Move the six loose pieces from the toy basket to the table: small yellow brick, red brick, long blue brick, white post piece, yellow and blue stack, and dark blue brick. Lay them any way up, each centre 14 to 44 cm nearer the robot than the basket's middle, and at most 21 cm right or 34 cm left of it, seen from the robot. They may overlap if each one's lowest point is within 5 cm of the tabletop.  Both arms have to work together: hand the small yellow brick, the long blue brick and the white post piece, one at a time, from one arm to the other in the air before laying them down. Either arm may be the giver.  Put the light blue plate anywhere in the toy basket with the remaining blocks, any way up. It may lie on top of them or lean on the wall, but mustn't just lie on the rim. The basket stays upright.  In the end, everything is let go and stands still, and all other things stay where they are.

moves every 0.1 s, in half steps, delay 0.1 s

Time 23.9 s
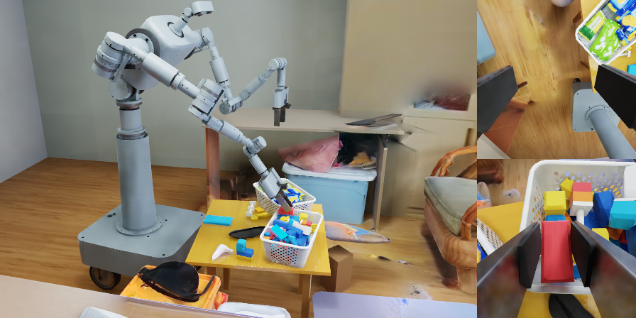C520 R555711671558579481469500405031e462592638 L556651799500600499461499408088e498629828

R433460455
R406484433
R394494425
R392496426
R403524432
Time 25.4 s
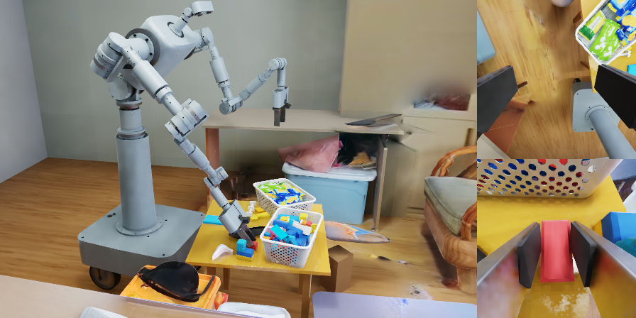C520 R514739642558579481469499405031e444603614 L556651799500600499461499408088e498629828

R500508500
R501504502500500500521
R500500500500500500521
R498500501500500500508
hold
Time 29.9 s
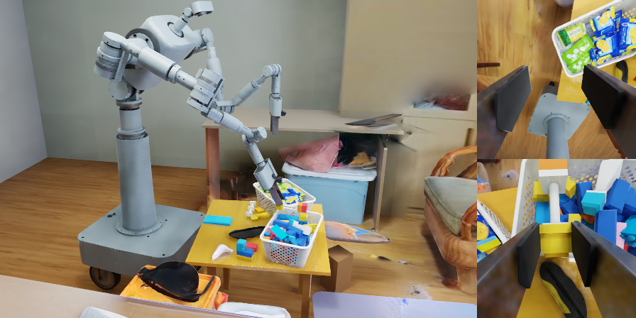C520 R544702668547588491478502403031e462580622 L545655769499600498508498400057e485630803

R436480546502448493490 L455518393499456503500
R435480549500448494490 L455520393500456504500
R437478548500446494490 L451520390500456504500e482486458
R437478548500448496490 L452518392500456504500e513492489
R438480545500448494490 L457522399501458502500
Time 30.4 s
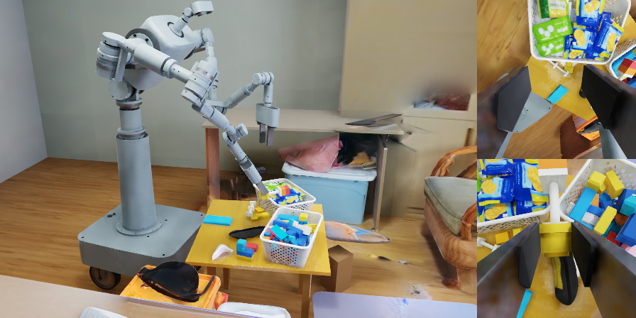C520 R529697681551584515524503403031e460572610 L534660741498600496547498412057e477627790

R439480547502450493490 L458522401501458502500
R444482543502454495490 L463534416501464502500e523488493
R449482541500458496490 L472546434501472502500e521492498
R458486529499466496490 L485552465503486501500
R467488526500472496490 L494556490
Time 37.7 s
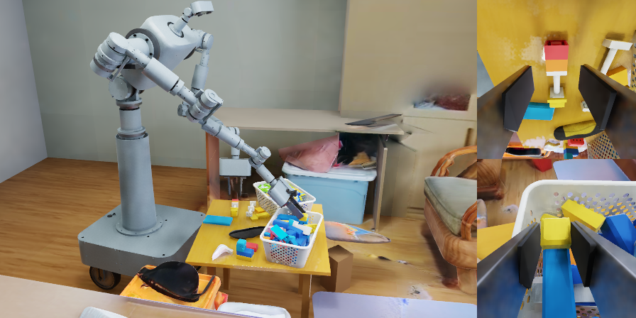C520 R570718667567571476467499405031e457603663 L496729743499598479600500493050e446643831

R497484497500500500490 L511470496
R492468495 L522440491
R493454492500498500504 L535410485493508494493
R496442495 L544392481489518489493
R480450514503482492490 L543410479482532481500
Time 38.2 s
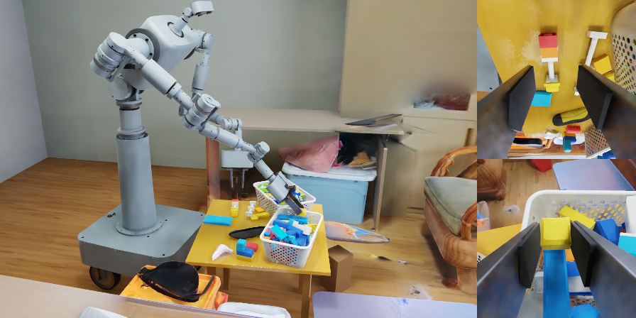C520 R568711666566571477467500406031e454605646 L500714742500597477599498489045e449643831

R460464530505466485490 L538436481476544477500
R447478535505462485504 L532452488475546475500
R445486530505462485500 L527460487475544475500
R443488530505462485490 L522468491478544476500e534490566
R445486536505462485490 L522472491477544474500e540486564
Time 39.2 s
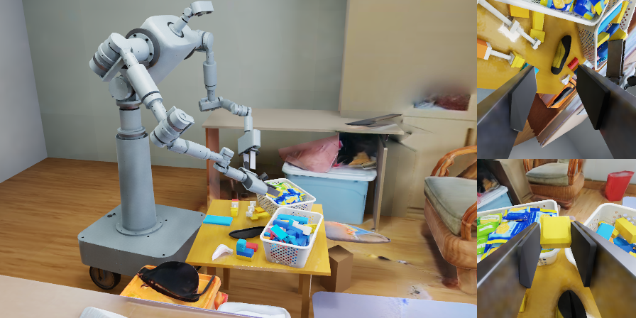C520 R541699687579549537537510408031e430610607 L515690732499573432548440435044e475635863

R446488532505464485500 L522480491480542476500e576458531
R446488532505464485490 L522478490478540476500
R446490532506466487490 L518480491479540478500
R449492528506468487504 L521482488481538477500
R449492530506468487500e461532528 L520482484481538479500
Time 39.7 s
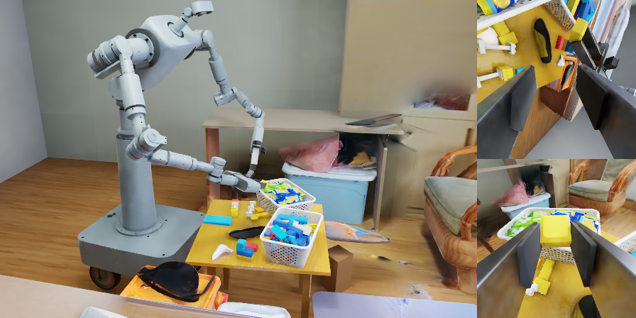C520 R526694699566536566569507428031e410621607 L519685729484559421505420440044e495625869

R464488523505474490490 L516486481482536481500
R466492522505476490490 L515488477483532483500e510512449
R473494519503480490504 L504502460487522488500e492526439
R478494515502484493500 L493516447491514493500
R483494511502488495490 L487516456495506498500
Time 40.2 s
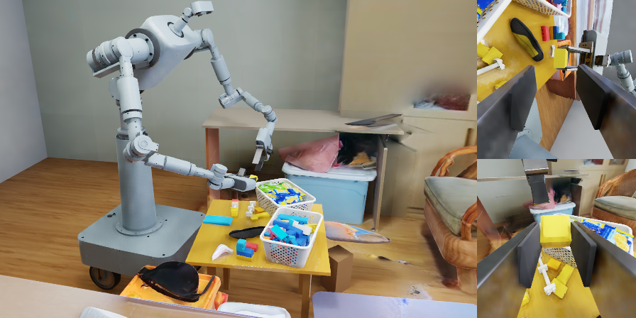C520 R515691705551527582585502447031e405626611 L521684722469551420477414454044e502624860

R490496508501492497490 L490514469
R497500503499496498504 L494508485e486514480
L499500496e488510492
R502500499500500500490
hold
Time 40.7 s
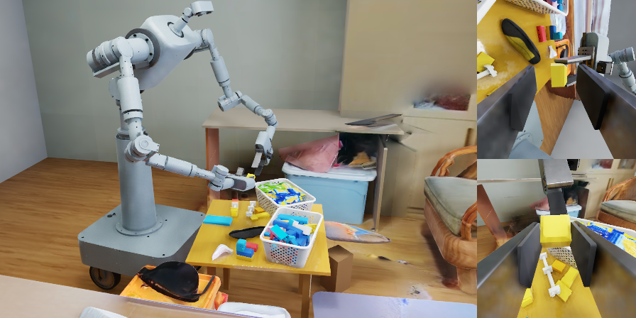C520 R513691707547525584587501451031e406626612 L520686717468550419476414456044e500627853

R502500499500500500504
L488504492502504493500
R500500500500500500490 L476508481503508486500
L476512477503506490500
R500500500500500500504 L482514475e480516471
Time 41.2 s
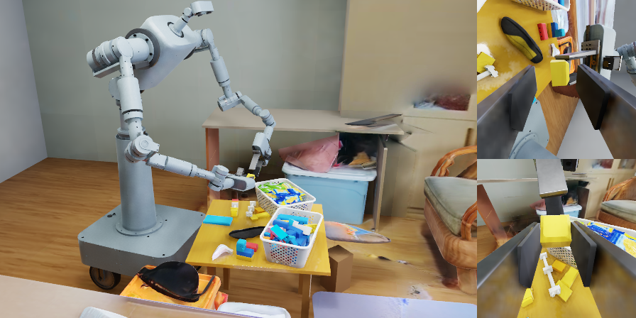C520 R513691707547525585587501451031e406626612 L517688715468553421469416456044e500627851

L487514477e476518471
R500500500500500500490 L491512478
L496508489500500500468
R500500500500500500504 L497502497500500500468
L500500500500500500485
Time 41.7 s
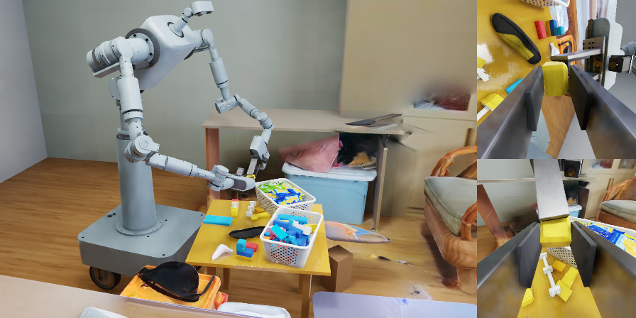C520 R513691707547525585587500451031e406626612 L515690710468553422469416455023e497630846

R500500500500500500490 L500500500499502498493e492506495
L500500500499502498493e492506495
R500500500500500500504 L499500498499500498493
L500500500
R500500500501500502490
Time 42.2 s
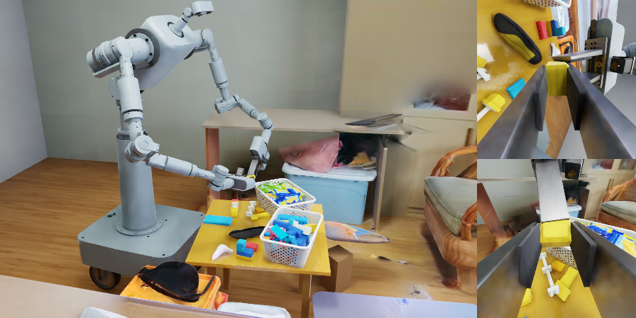C520 R513691707547525584587499451031e406626612 L515690710468554422469416455019e496630846

R500500500501500502504
hold
R499500498500500500490
hold
R500500500500500500522
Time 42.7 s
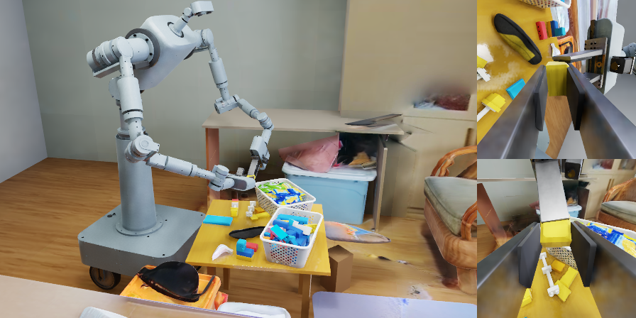C520 R513691706547525585587499451031e406626612 L515690710469554422469416455019e496631846

R500500500500500500522
R487494473499500498510 L508488521503498501504
R476486449 L514478542
R514494426495522510500 L505506541521494492500e494500528
R555500410491540521500 L492538535541488484500e486506509
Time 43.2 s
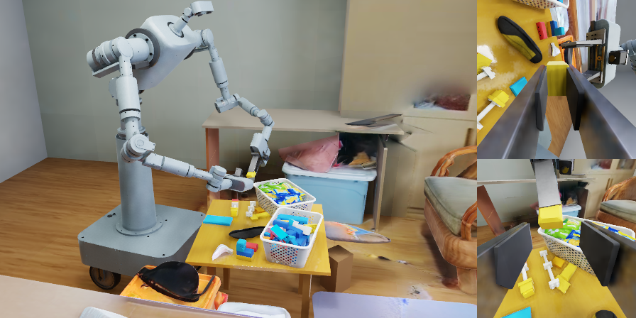C520 R511689702547525585587501451052e403625608 L516688713469554422467417456018e497630849

R568502414490542523500 L479548523544488481500
R577504415490544523500 L475552518544488481500
R565508434488544524500 L474554516546488480500
R559506452487544522500e683342462 L475552512546488480500e447532418
R546510469488544524500 L475558503545488483500e433532397
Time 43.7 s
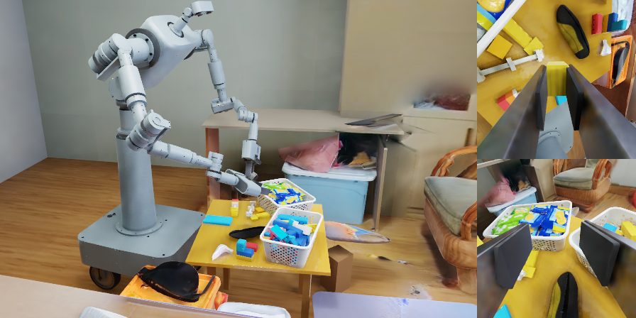C520 R530692678571547552551515416052e418605594 L512703723492589454462455419018e491633841

R542512480486546525500 L470564490545488483500
R529516502488542524500 L472576461539490485500
R528516511490544523500 L477584434533490485500e447488345
R518522514490542525500 L485580433525492488500e446478354
R518522519492542524500 L479574440518494495500
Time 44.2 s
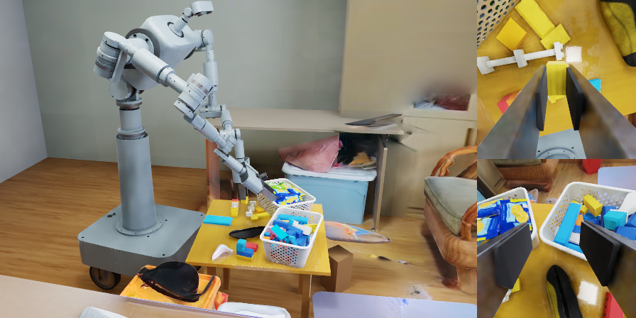C520 R538698673571569512505512401052e455581608 L506723715510599490467494406018e478635809

R519526516492540523500 L491566465509496496500
R519528516492538523500 L497558482
R527536515495528515500 L500538494
R530548506495522510500 L501524502
R523544500498510507500 L503514501e491496486
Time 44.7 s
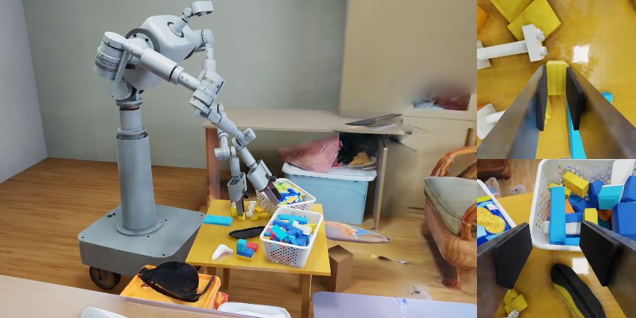C520 R544705675558581486472503404052e464583630 L504739710512599497469501405018e474630792

R518536497 L501508497e489496487
R509520496 L498506501501498502520
R500506500 L498500501500500500520
L500498500500500500507
hold
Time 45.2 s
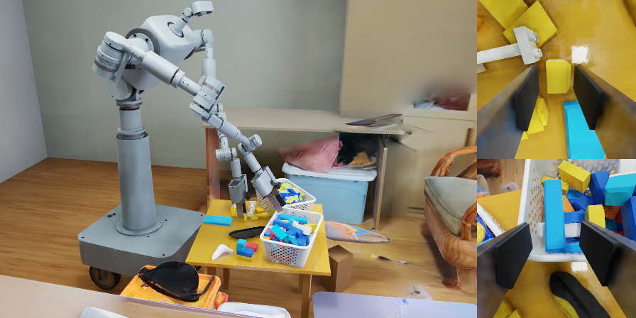C520 R548713673554582482467501406052e463589638 L505740709512599496469500405038e474629790

hold
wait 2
R504506500497502499500 L500494500
R507512502 L500490500
R508516503498500501500 L500488500
R508516499 L500488500
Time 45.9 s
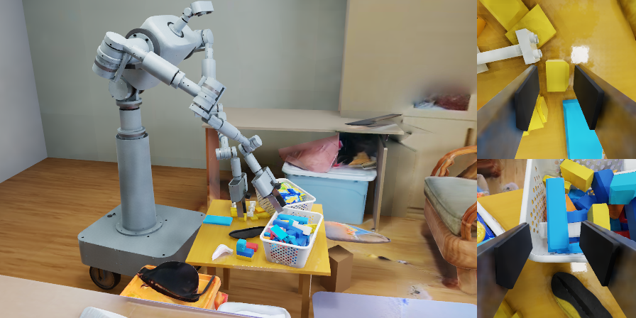C520 R549714674555582481467500406052e463591640 L505738708512599496469500405038e473629790

R507516497 L499488498
R506516498 L500486500
R507516497e487524511 L500488500
R507516497e485526512 L500488500
R506518498 L500486500
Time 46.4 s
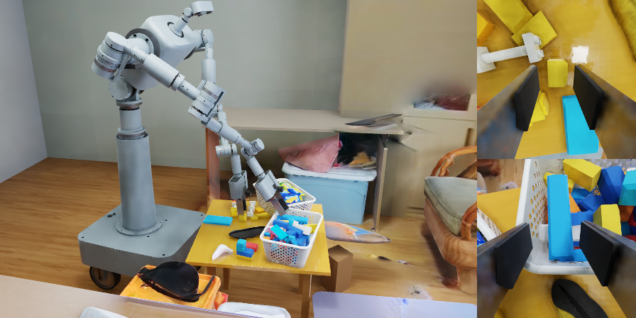C520 R551718674555582481468500405052e461595644 L505735708512599496469500405038e473630792

R507516497 L500488500
R507516497 L499488498
R507516497 L500488500
R506514498 L500488500
R504512499 L500488500
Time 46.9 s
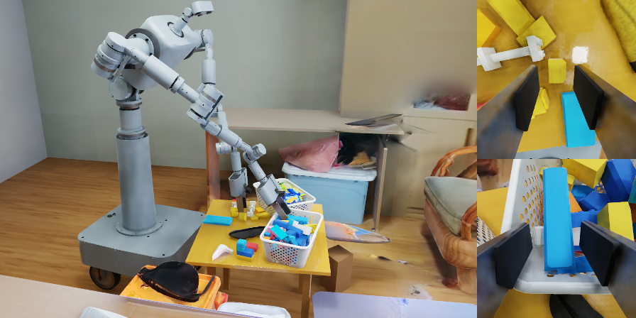C520 R554723673555582481467500406052e460599648 L505731708512599496469500405038e473631793

R504508499 L500488500
R502506499e490514506 L500488500
R500504500500502500472e490514502 L499486498
R497504499500502500472 L499486498
R500500500500500500487 L500492500
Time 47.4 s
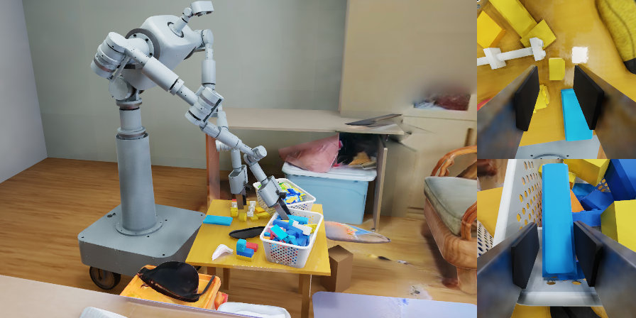C520 R555724673555581480467500406034e458601651 L505728708512599496469500405038e473631794

R500500500500500500493
R500500500500500500493
R500500500500500500493
hold
R498478494 L506480521
R496458489 L512460543
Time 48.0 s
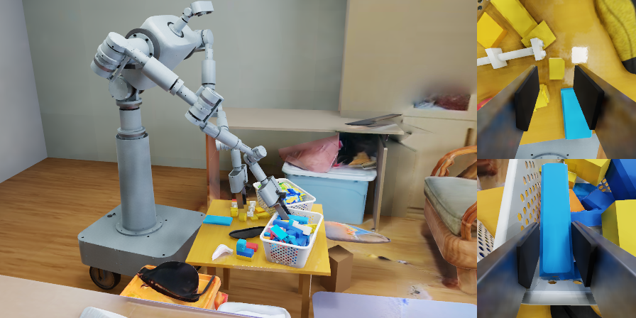C520 R554724673554582480466500406032e458600649 L505726709512599496469500405038e473632796

R500438496 L520440567500500500518
R502426495 L526422584500500500518
R483436511501482497490 L530412578501484502500
R461446532502464495490 L531404565499470503500
R446462532500456496490 L531412535498456505500
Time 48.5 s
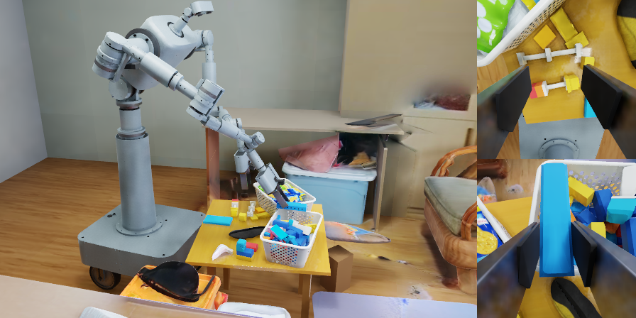C520 R551708675557581486476501403031e461591632 L511707728511599498476501403056e474637810

R440474540502450495490 L528428506497448508500
R437476541502448493490e481474428 L524432489495446508500
R435476542502450493490 L523438481497446508500e524482461
R436478540502452495490 L521442483497446510500e536478467
R437478537500452494490 L526440484497446508500
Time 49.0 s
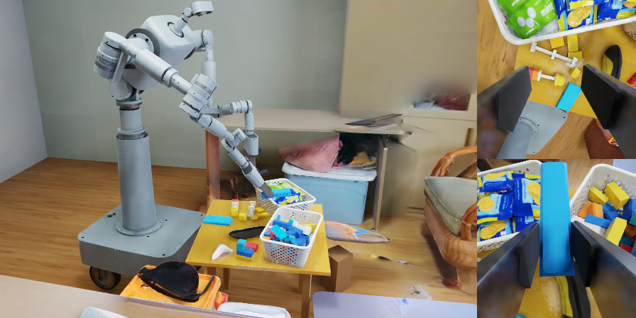C520 R534700687561577517523503403031e457583613 L517688729504600500527498404056e474635803

R438478539500452494490 L525442482496446506500
R439478541502452495490 L520446479497448508500e526476467
R445480536502454493490 L518458474498452507500e537476473
R451482529500460494490 L518468468498456505500
R460486524500470496490 L506498459498472505500
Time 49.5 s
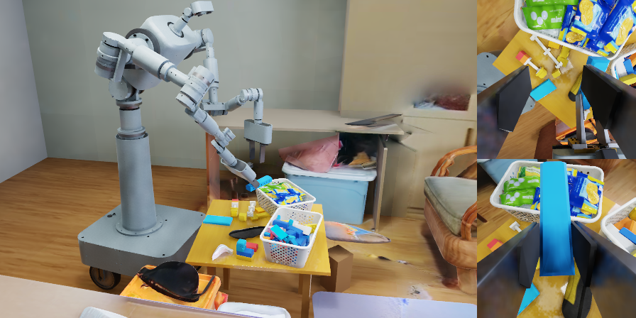C520 R517695698552573544563502423031e456574605 L522675724498600498569500428056e480629794

R468488523501474497490 L495528448499488503500e525484486
R476492516499482498490e510480505 L495530464e536488503
R485494510499486498490 L500522478
R491496505502492499490 L500510489
L499502496e510498503
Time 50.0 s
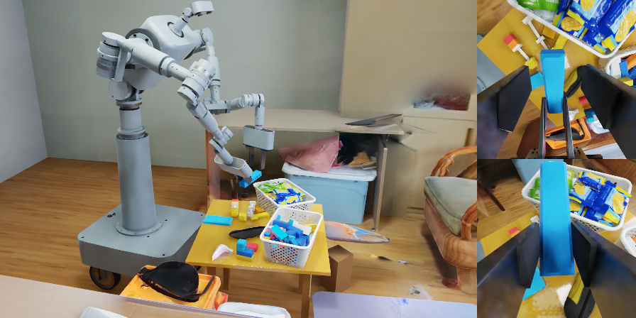C520 R510692703543572554577501437031e458569605 L522680715497600497576501435056e483626790

Le508500505
hold
hold
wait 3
L498516505
L495532510500496500500
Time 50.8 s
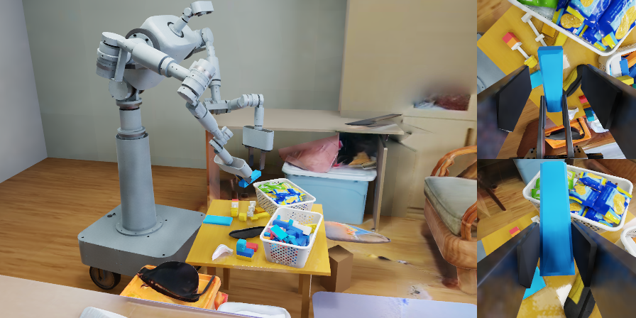C520 R510692703543572554578501437031e458569605 L521680714497600497576500435056e484626791

L495538510
L496538506e523504526
L499532503e529500525
L500530504
L500514500500500500469
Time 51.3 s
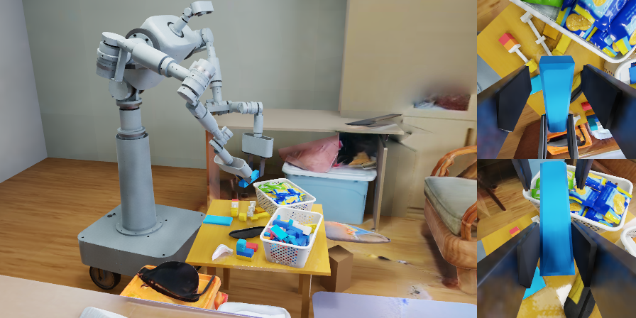C520 R510692703543572554578501437031e457569605 L521690716497600497577501437056e486627796

L500504500500500500469
L500500500500500500485e516496509
L500500500500500500493e516496509
L503500501500500500494
L500500500500500500494
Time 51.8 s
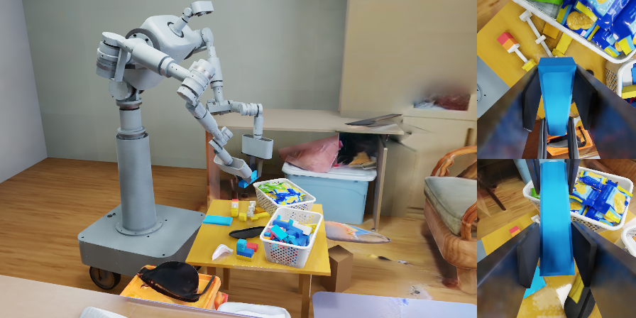C520 R509692702543572554578501437031e457569604 L520691716497600497578501437031e488627797

L500500500500500500504
hold
hold
R500500500500500500522
R500500500500500500522
R488478481498502501510 L514498525
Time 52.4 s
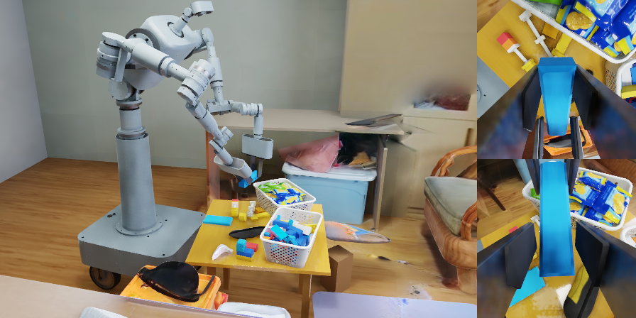C520 R510692702543572554578501437048e457569604 L520691716497600497577501437031e488628798

R477456462498504501500 L529496547500498500500
R521474436500528500500 L488532554496484501500e483532562
R567502412498552501500 L442564555493472503500e442550578
R578512408498558501491 L414582561493470505500
R580514412499558503491 L411584558493468505500
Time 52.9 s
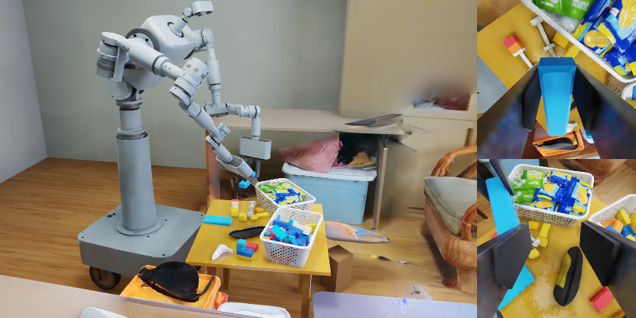C520 R517688687555573540559500419050e452569597 L517698727497600492586499449031e481634811

R579516416499558503500 L410584556495466504500
R583514415498560501500 L406586557495466504500
R580516418498558501500 L406584557493468505500e394520575
R580516418498556501500e526522546 L406582557494468507490
R581524422498552501500e532522556 L417584551496472506504
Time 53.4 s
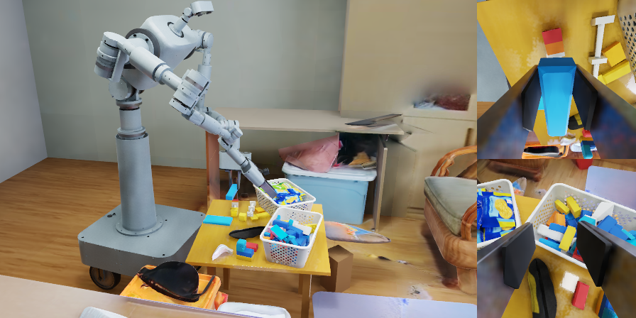C520 R539692662567575502505498400045e451579602 L493720741498599484598499478031e455643829

R583532427498546501500 L430582542495476504500e392494526
R569548450500528500500 L454578531499486503500e416492500
R555560477500512500500 L475572514501494502500
R538550488 L491548504
R524540489 L499526503
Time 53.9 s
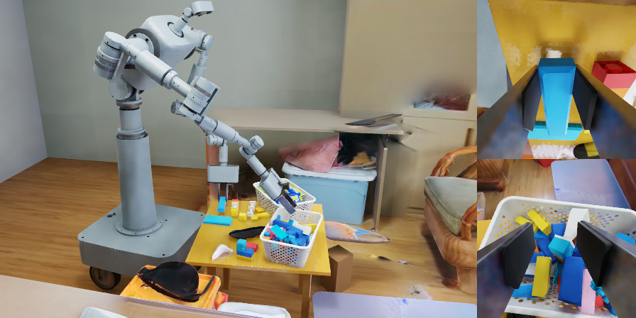C520 R558703648564574482477497403045e457587617 L480741749498598481600501493031e436642835

R514518497 L501516502e489498487
R502504499 L500510500e486498486
L497504499498500501519
L500500500500500500519
L501500502500500500507
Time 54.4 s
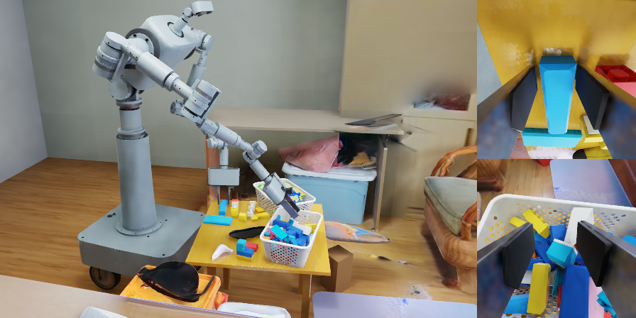C520 R560707647564575482476497403045e457590622 L482743748499598480600500493047e435642833

hold
hold
hold
R512514493499498503462 L500486500
R524528484498496507462 L500472500
R524530484498496507480 L499468498
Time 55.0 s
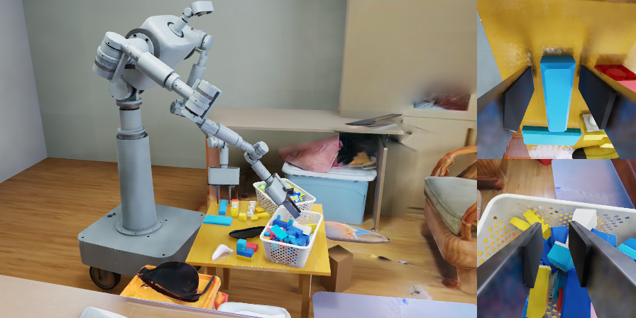C520 R562708647564575483478496403027e458591623 L482742748498598480600500493050e435642833

R521532481498498505500 L499466498
R512532491 L502466499
R503532497 L502468499
R501530497 L499476498
R498526501 L499482498
